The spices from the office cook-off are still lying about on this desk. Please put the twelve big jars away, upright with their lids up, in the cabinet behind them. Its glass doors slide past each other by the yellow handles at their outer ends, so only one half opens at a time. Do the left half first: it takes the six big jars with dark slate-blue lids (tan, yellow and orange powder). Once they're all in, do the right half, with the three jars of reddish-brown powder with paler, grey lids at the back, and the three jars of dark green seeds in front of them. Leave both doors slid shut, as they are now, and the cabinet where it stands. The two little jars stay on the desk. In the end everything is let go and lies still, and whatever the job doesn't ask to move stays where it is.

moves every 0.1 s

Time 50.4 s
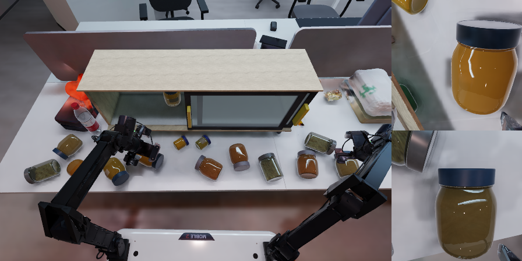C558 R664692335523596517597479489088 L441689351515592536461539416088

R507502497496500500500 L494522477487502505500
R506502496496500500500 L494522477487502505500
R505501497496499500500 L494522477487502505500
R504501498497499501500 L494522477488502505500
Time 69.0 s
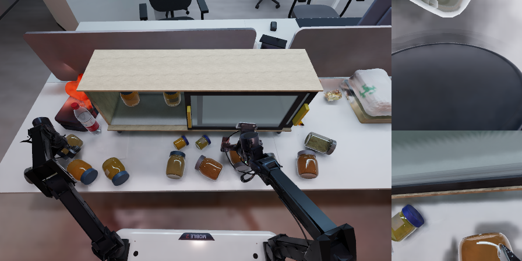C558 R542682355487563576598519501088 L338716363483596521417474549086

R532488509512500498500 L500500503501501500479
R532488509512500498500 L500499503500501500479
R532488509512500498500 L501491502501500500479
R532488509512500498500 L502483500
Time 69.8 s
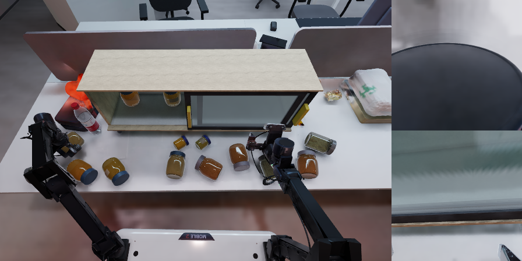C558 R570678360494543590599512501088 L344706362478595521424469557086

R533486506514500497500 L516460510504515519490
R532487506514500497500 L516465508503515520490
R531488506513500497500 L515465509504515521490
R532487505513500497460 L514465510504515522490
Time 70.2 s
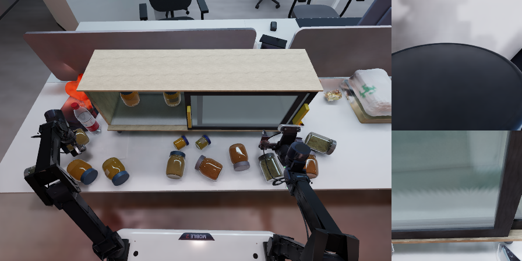C558 R583676362497529596600509500081 L353699363465590527444457571086

R532487504513500497460 L514465510505515522490
R532488503513500496463 L514465509505514522490
R532488503513501496482 L515465509506514522490
R532487503513500496493 L515464510506513523490
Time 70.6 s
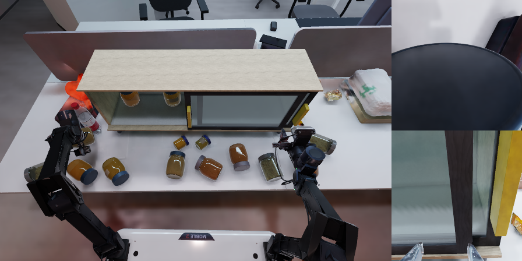C558 R595674363500518598600505499037 L361693364455582535467449579086

R533487502513500496500 L515464510507513523490
R533487501513500496500 L516464509507513523490
R532485501513501496500 L516463509507513522490
R518486501509500497500 L518463510508513523490
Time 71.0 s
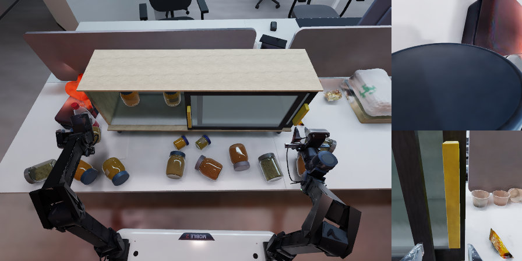C558 R610672363503503600600501497036 L371687365445569547499443582086

R505489501505499498500 L519463510508513523490
R498492501503498499500 L520463510508512522490
R499495500 L520463510509512522490
R500495500 L522464511510511522490
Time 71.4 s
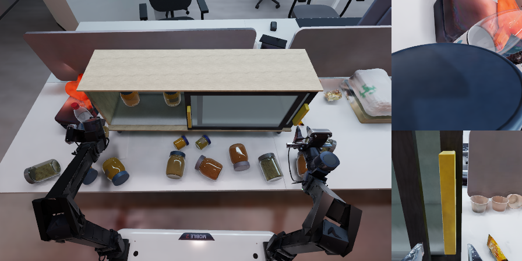C558 R610670364502501600600500498036 L382683367442555560529445578086

R500496501 L524465511510511522490
R500497501 L526465513510512521490
R500497500 L526464514510512521490
L527465516510512521490
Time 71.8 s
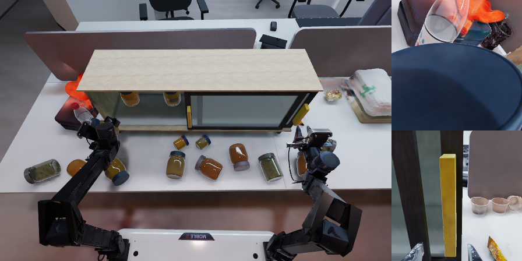C558 R610670364502500600600500498036 L392680370444543571553452570086

L528466517510512520490
L529467520511512519490
L529469523510512519490
L528472526509512517490
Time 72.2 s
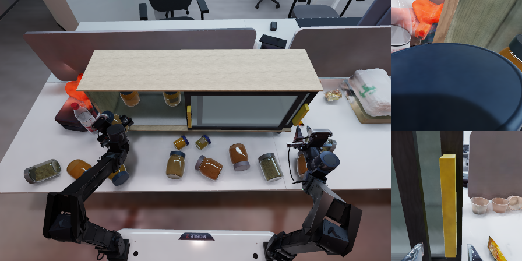C558 R610670364501500600600500499036 L405677377452528583577467555086

L528472527509513516490
L529472529510514514490
L530470530511514513490
L530470531511514511490
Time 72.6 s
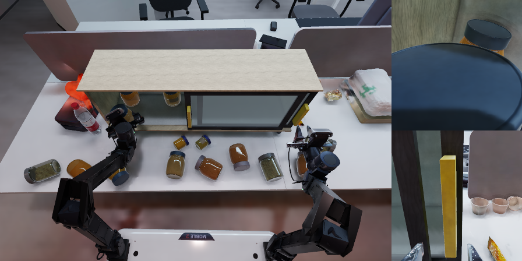C558 R610669364501500600600500499036 L416677387465521591590482539086

L530471530510514511490
L530472530510514510490
L530472530510514509490
L529473531510514507490
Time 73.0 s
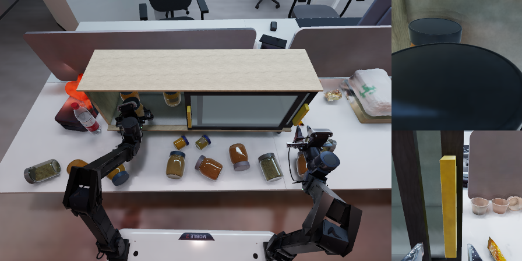C558 R610669364501500600600500499036 L427678398480518596598493521086

L529473531510514506490
L529474531510514506490
L526476532510512505490
L523479532509511503490
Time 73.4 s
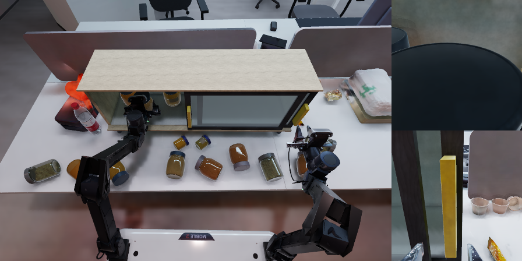C558 R610669364501500600600500499036 L436679409496516599600500504086

L514478521509507501490
L508477519509504500490
L504475522510501500490
L503475523510501500490
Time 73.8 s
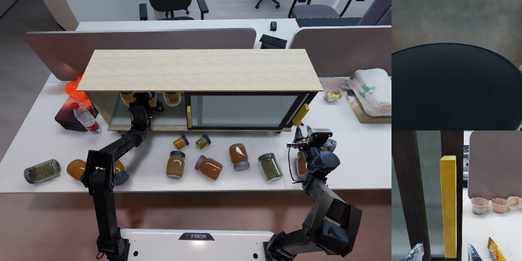C558 R610669364501500600600500499036 L439682417500516599600501500086

L501475517509501499490
L501474514509501499490
L501475512509500499490
L502476511508500499490
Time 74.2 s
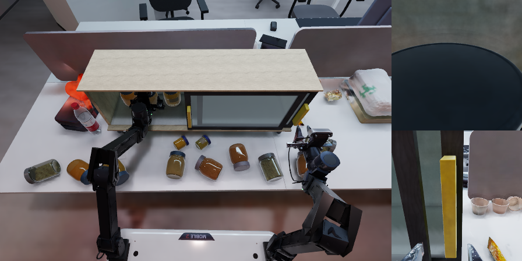C558 R610669364501500600600500499036 L439682422501515599600501499086

L501477510508500499490
L501478510508500499490
L501479509508500499490
L500480509507500499490
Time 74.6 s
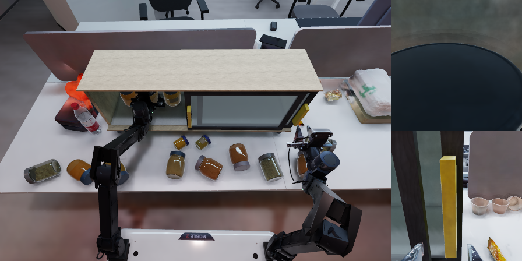C558 R610669364501500600600500499036 L440682425501514599600501499086

L500480507507500500490
L500480504506500500490
L500480502506501500490
L500480502506501499490
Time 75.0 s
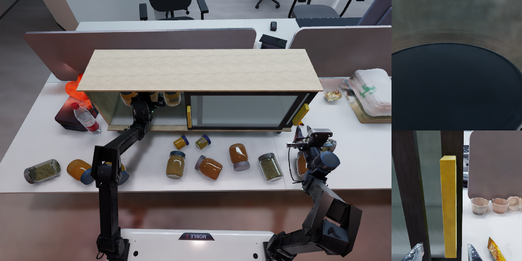C558 R610669364501500600600500499036 L440682425501514599600501499086

L501480502506500499490
L501480502506500499490
L500480501506500499490
L500482501506500499490
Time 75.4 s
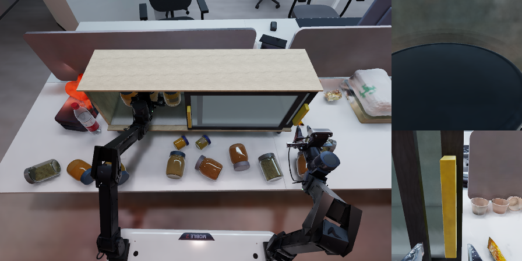C558 R610669364501500600600500499036 L440682426501513599600501499086

L500484501505500500490
L500487501504500500490
L500492500
L500495499
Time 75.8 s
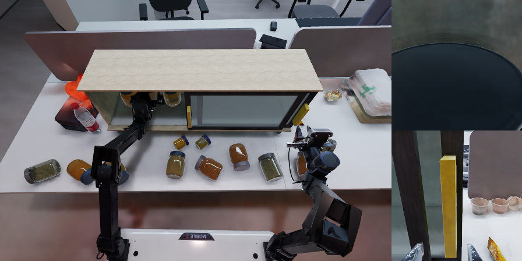C558 R610669364501500600600500499036 L440679426501509600600501499086

L500497499
L500497499
hold
hold
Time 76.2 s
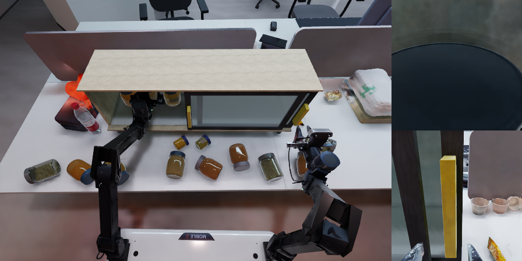C558 R610669364501500600600500499036 L440678426501508600600501499086

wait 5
L500506502
L500513505
L500516504500500500504
L500519503
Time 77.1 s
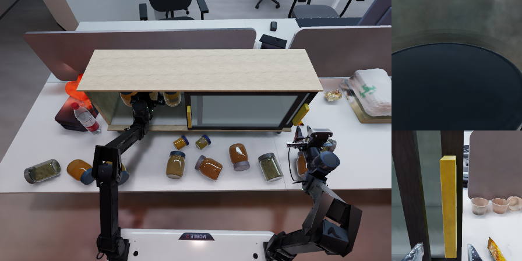C558 R610669364501500600600500499036 L440680427501508600600501499086

L500514502499500500514
L500510502
L499509497
L500518493495500501500
